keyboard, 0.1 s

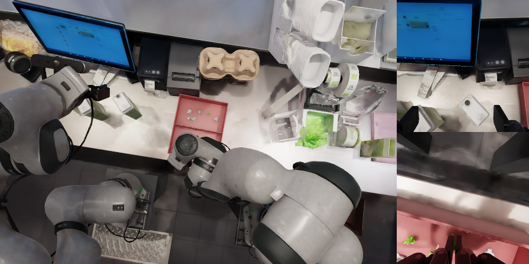R -37 1077 40, -1 100 0, -100 -1 -8, 7. L -321 709 218, 5 89 46, 99 3 -16, 89. Camera 1104, 0 99 11, 100 0 0

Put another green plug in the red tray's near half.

R> x4
